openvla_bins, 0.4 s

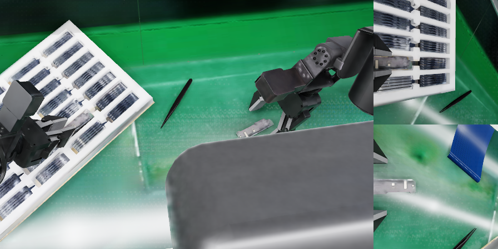R 154 -6 921, -45 52 73, -45 -84 32, 62. L -236 9 886, 48 -19 86, 71 66 -25, 18. Camera 881, 0 -35 -94

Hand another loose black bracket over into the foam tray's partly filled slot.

127 128 128 128 128 128 138 128 128 128 128 128 128 0
